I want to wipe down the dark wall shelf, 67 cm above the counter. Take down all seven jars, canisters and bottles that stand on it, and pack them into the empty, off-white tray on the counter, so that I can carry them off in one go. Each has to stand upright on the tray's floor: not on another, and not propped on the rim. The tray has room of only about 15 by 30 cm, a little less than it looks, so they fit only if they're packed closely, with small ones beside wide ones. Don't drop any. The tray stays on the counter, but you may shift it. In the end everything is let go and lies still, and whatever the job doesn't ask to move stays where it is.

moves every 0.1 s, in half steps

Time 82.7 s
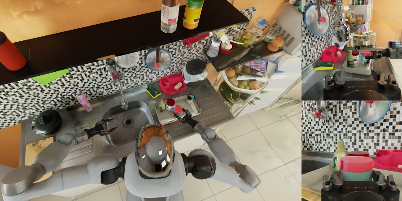C557 R540794416430504571571499570068e625762283 L436759372584521550551500414066e366683266

R500500500500500502514
R500500500500500502513
R500500500500500500511
hold
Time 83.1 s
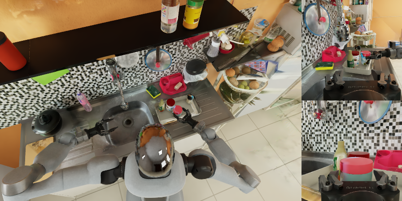C557 R540793416430504571571500570080e625762282 L436759372584521550551500414066e366683266

hold
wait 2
R508478492
R517454482
R522426479
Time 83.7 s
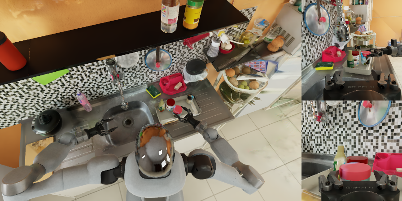C557 R543787414430504572572500570080e628757281 L436759372584521550551500414066e366683266

R522416477
R514400495502496500500e522446487
R507394512e515466500
R506382526503496503500
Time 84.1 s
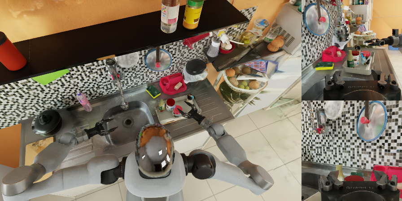C557 R547768414429503571571500571080e633746280 L436759372584521550551500414066e366683266

R501382527504494501500
R500384531502494500508
R500380535504496501508
R500380533504496499511e511478538
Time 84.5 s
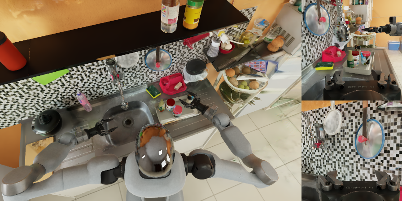C557 R547746421427502568568501573087e636740287 L436759372584521550551500414066e366683266

R500382531502496499507e511472538
R503376528502498500510
R506380526502500499507
R509380523503500497507
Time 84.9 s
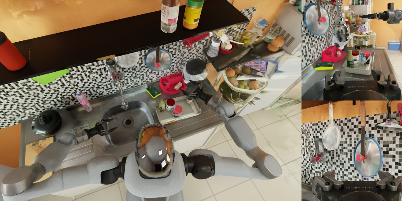C557 R547722426426502567567501574098e639732294 L436759372584521550551500414066e366683266

R512380519
R516378512501502496500
R517380506499504496500
R521376505500506498500
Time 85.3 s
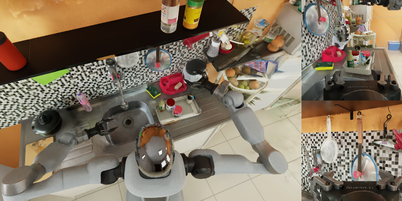C557 R550699428427505568568500573101e640720298 L436759372584521550551500414066e366683266

R523376506500508498500
R522378510500510498500
R519378513500508498500
R518380517500508498500
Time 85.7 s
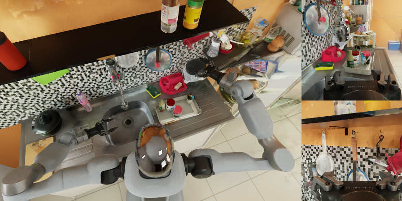C557 R553676430430506572572501570101e639705300 L436759372584521550551500414066e366683266

R520380519500510498500
R518380519500510498500
R516380518500510498500
R518378519500510498500
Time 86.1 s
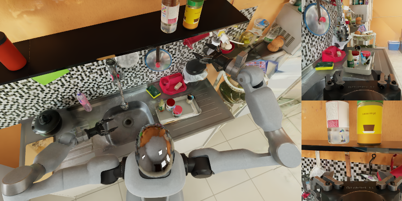C557 R556652433435507576576501565101e635686301 L436759372584521550551500414066e366683266

R517378521500508498500
R515378522500508498500
R514382526500510500500e443400506
R510384527500508500500e435400506
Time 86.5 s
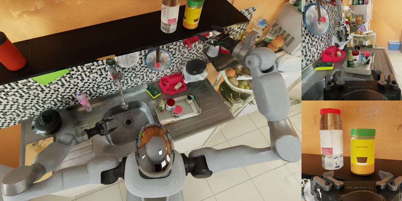C557 R558629438439508579579500561101e626668303 L436759372584521550551500414066e366683266

R513386530499510498500
R508408535500508500500
R497430538500506500500
R496470526e462462513
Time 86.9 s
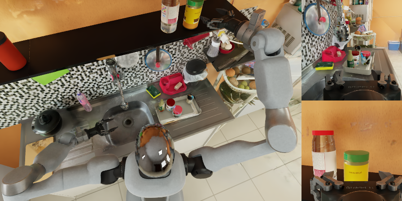C557 R558613444443509581582500558101e615655307 L436759372584521550551500414066e366683266

R498488510e478478499
R505500503
hold
R499496498
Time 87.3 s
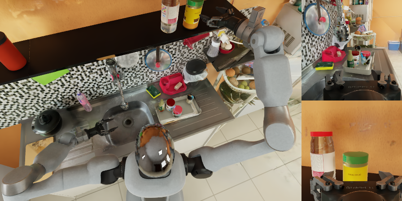C557 R558612445443510582582500557101e613652307 L436759372584521550551500414066e366683266

R499496498
hold
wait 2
R490502522
R479506544
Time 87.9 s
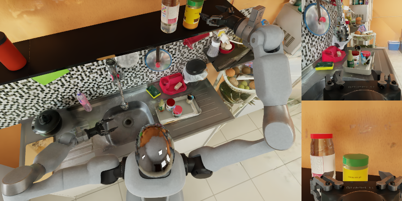C557 R557611447443508582582500557101e611651309 L436759372584521550551500414066e366683266

R469514558
R467512560e457472539
R464510561e453472540
R467514558
